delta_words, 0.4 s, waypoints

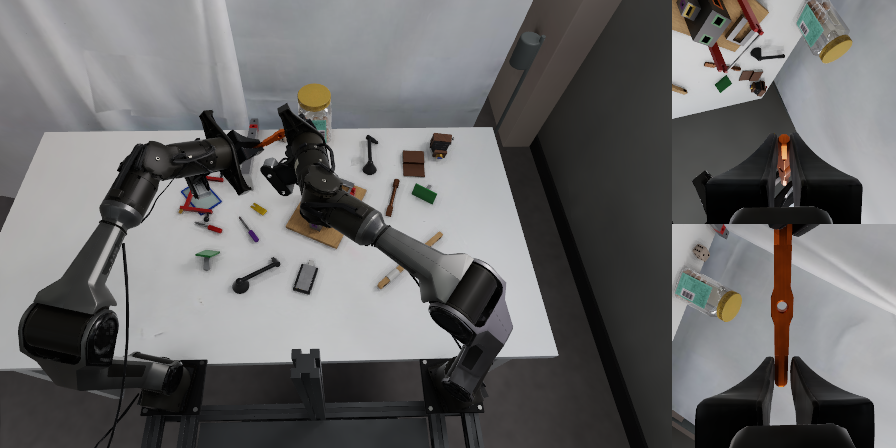R -60 582 555, -19 28 94, -45 -88 17, 13. L -155 617 527, 59 52 62, -45 -42 79, 9. Camera 951, 1 87 50, 100 -1 0

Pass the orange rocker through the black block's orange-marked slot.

R right 2 up 2 near 6 tipaway 0 open 13 L left 1 tipaway 0 close 9
